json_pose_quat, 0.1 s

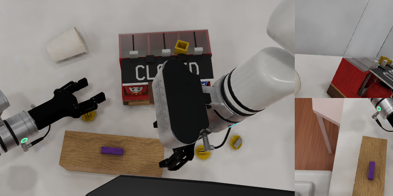R 236 -19 204, -4 42 -91, 100 5 -3, 64. L 390 123 93, 52 -81 -25, -70 -58 41, 64. Camera 105 21 764, 36 -3 -93, -8 -100 0
{"right": {"position": [0.236, -0.019, 0.204], "rotation": [0.165, -0.676, -0.705, -0.140], "gripper": 0.064}, "left": {"position": [0.390, 0.123, 0.093], "rotation": [0.403, 0.761, -0.220, 0.459], "gripper": 0.064}}

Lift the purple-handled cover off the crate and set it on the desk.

{"right": {"position": [0.238, -0.017, 0.202], "rotation": [0.164, -0.675, -0.705, -0.141]}}
